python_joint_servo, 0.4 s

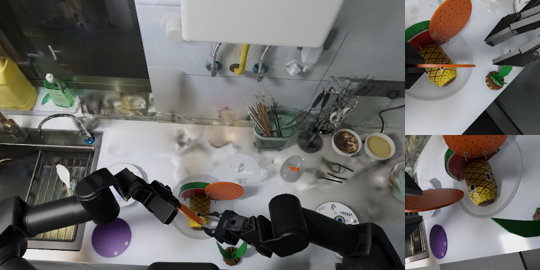R joints -56 -56 44 -144 63 -72 35, 278 -60 221, 26 58 -77, -92 39 -2, 26. L joints -68 59 -71 -137 12 31 -63, 331 50 201, 0 -53 -85, -78 54 -33, 4. Camera 52 -26 1252, 45 0 -89, 5 -100 2
right.servo_j([-0.982, -0.982, 0.762, -2.508, 1.105, -1.250, 0.613])
right.gripper.move(0.026)
left.servo_j([-1.186, 1.031, -1.237, -2.388, 0.209, 0.540, -1.093])
left.gripper.move(0.004)

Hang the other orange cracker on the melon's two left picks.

right.servo_j([-1.025, -1.007, 0.813, -2.516, 1.123, -1.215, 0.584])
right.gripper.move(0.027)
left.servo_j([-1.182, 1.073, -1.299, -2.434, -0.073, 0.351, -1.064])
left.gripper.move(0.000)
